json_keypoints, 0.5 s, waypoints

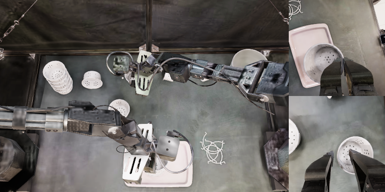R 284 60 42, 16 43 -89, 99 -10 14, 26. L -51 -5 178, -33 -41 -85, -94 24 25, 1. Camera -172 11 955, 40 1 -92, 0 -100 -1
{"right": {"points": [264.4, 8.4, 148.8, 261.5, 62.0, 39.1, 306.9, 57.6, 45.4]}, "left": {"points": [-11.2, 44.3, 280.6, -60.9, -2.1, 181.1, -40.8, -7.2, 175.8]}}

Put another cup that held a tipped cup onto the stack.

{"right": {"points": [262.7, 8.2, 137.0, 271.2, 59.0, 28.1, 290.9, 57.1, 30.6]}, "left": {"points": [-6.7, 44.6, 271.4, -55.8, -2.4, 172.0, -37.0, -7.1, 166.9]}}
